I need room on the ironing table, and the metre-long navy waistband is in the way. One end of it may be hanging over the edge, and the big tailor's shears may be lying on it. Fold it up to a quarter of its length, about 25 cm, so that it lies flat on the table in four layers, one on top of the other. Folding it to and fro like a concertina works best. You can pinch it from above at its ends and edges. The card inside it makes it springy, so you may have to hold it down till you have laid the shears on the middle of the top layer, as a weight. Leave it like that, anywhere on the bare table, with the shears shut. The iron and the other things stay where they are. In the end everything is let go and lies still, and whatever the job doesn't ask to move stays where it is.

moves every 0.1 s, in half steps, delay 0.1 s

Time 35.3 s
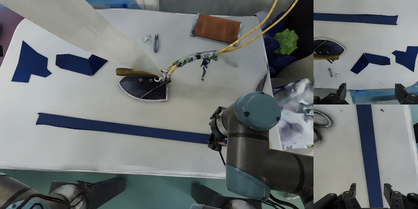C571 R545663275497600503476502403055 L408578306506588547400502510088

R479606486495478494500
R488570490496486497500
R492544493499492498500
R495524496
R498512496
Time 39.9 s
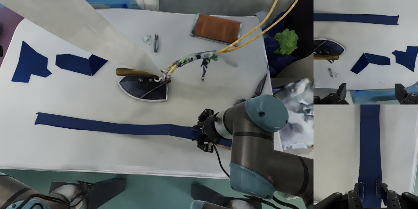C571 R530658274468595503488499401042 L408578306506588547400502510088

R382292516512500575490
R379292517512502575490
R375294519512502575490
R425322512510502567490
R478348505509502561490
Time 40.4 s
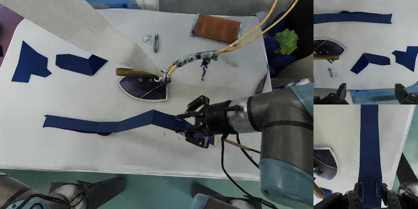C571 R510625277431572508488499401042 L408578306506588547400502510087

R558406495507502544490
R624456488506502529490
R668500481504502516490
R694530475504500507490
R704552472
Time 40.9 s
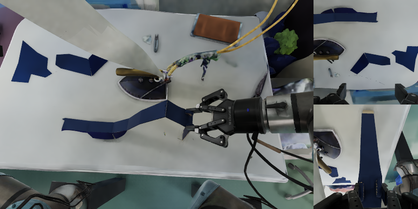C571 R522615276420559510488500401042 L408578306506588547400502510087

R707566470
R703588470501500493490
R696606471498500483490
R686628472497500472490
R677644472496500466490
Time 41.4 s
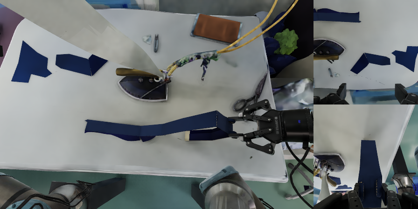C571 R552626272421560510488500401042 L408578306506588547400502510087

R661652476492500450490
R646654479490500437490
R629654481490500424490
R620652484489500413490
R605652486489500409490
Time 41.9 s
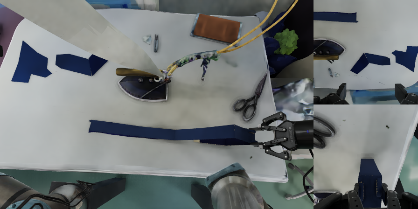C571 R576649269440580507488500401042 L408578306506588547400502510087

R596652489488502407490
R579640491489502413490
R564628494491502421490
R546604494494502436490
R534582496496500448490
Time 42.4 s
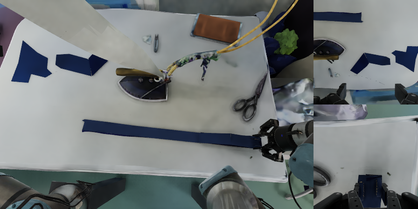C571 R589672267482598501488499401039 L408578306506588547400502510087

R521554496498500465464
R513532498499500480471
R506516499499500489478
R502508499500500496485
R500504500499500498495
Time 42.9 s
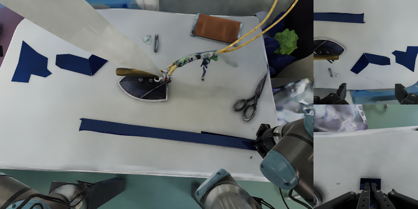C571 R593680266500600500488500401000 L408578306506588547400502510087

hold
hold
hold
hold
hold
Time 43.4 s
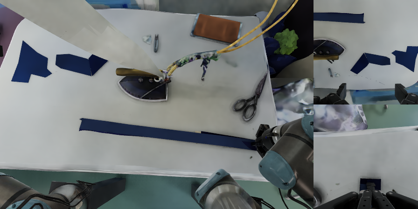C571 R592681266500600499488499401000 L408578306506588547400502510087

hold
hold
hold
hold
R503474501502500499540
R503450501502502499540
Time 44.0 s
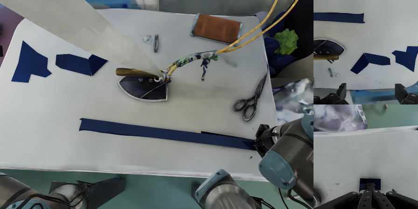C571 R592680266500600499488499401000 L408578306506588547400502510087

R486418503502502499540
R469392505500502500540
R416410512500500500540
R369434516500500500531
R328462521500500500517
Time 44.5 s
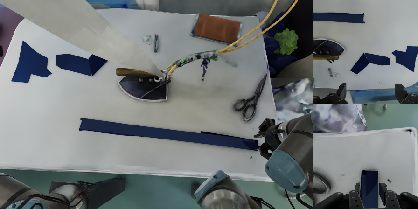C571 R588669267500600500487500401040 L408578306506588547400502510087

R304482522500500500516
R292492524500500500507
R285498523
R282500522
R280502523
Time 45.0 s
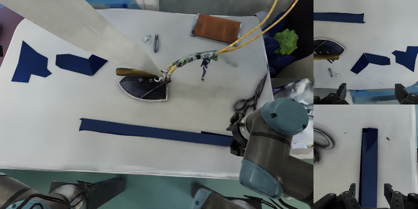C571 R560666271500600500487500401056 L408578306506588547400502510087

R280502523
R278504524
R278504524
R278504524
R278504524
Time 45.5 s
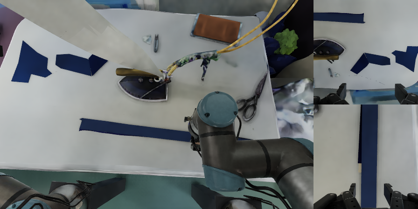C571 R527666275500600499487499401056 L408578306506588547400502510087

R278506522
R278506522
R276506523
R283518524
R291530522
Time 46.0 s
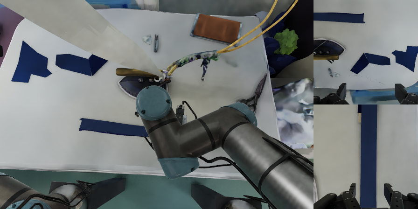C571 R494666279500600499487499401056 L408578306506588547400502510087

R325556518
R357578515
R397580510
R427576506
R454556503
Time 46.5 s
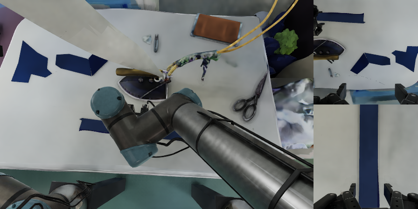C571 R469674282500600499487499401056 L408578306506588547400502510087

R474536502
R487520500
R494510501
R496506500
hold
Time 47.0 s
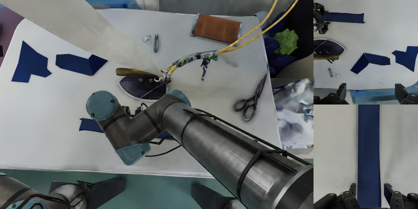C571 R465680282500600499487499401056 L408578306506588547400502510087

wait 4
R503500501
R503502501
R504504503
R502506504
R502506504
R503508501
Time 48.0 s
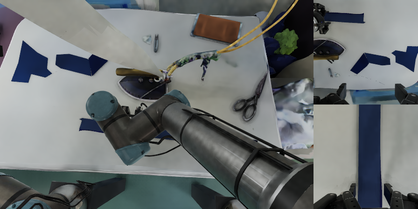C571 R464680283500600500487500401056 L408578306506588547400502510087

R503510501
R503510501
R502510499
R502510499
R502508499
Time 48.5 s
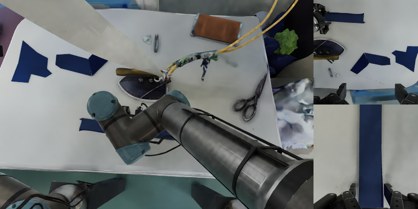C571 R465681283500600500487500401056 L408578306506588547400502510087

R502508499
R502508499
R502508499
R502508499
R501506497
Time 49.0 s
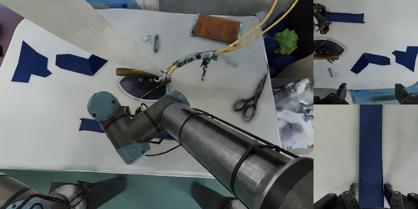C571 R465682283500600500487500401056 L408578306506588547400502510087

R501506497
R501506497
R501506497
R502506499
R502506499
R502506499
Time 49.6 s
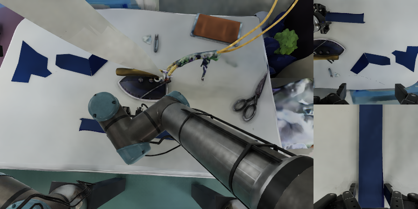C571 R465683283500600500487500401056 L408578306506588547400502510087

R500504500
R500500500
hold
R500498500
R502496499
R502494499
R502492499
R500490500
R498490501
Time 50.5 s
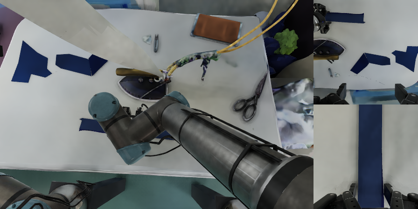C571 R465683283500600499487499401056 L408578306506588547400502510087

R498492501501500502460
R497494504501500502460
R497494504501500502460
R499496503
R498496501500500500460
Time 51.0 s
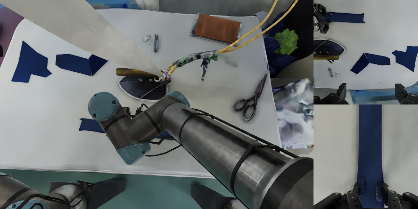C571 R465682283500600499487499401044 L408578306506588547400502510087

R500498500500500500460
R500500500500500500460
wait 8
R506478499
R513454498
R522414495
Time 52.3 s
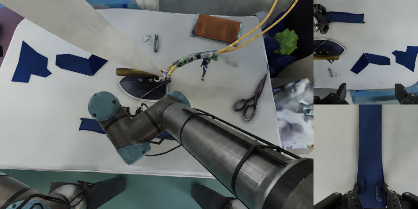C571 R465681283500600500487500401044 L408578306506588547400502510087

R529380496
R546350494
R561328491499500498490
R582318489
R598316486
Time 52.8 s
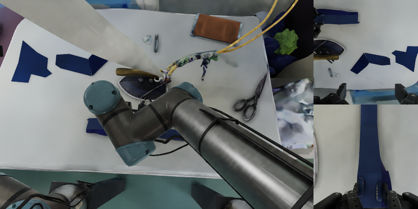C571 R470664283500600499487499401044 L408578306506588547400502510087

R621324483
R636334480
R655350477
R667362475
R681386472
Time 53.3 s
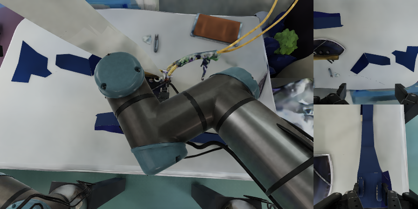C571 R488637281500600499487499401044 L408578306506588547400502510087

R691404469
R700430469
R705448467
R710474467
R712494466
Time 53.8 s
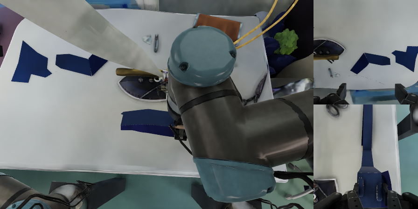C571 R517623277500600499487499401044 L408578306506588547400502510087

R710520467
R707540466
R701566467
R695586468
R682608469500500500460
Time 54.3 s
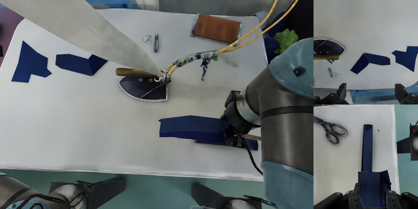C571 R549626273500600499487499401038 L408578306506588547400502510087

R672626472500500500465
R655644474500500500472
R500500500500500500478
R500500500500500500485
R474474502
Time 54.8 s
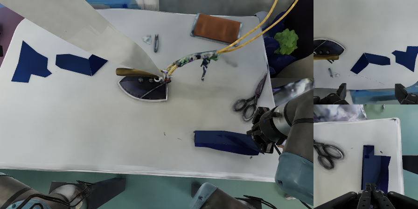C571 R570641270500600499487500401002 L408578306506588547400502510087

R487482500
R496492500
R497496499
hold
hold
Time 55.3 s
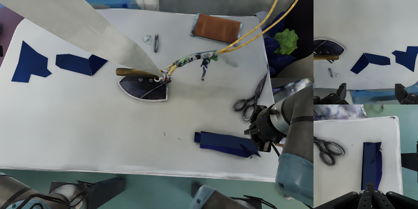C571 R568638271500600499487499401000 L408578306506588547400502510087

hold
hold
hold
R509510513500490500536
R519518528500480500536
R535532552500462500536
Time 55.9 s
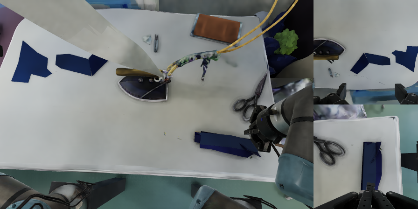C571 R568639271500600499489499401000 L408578306506588547400502510087

R547544570500446500536
R559556589500432500524
R568564602500420500511
R575570612500414500500
R579574619500408500500
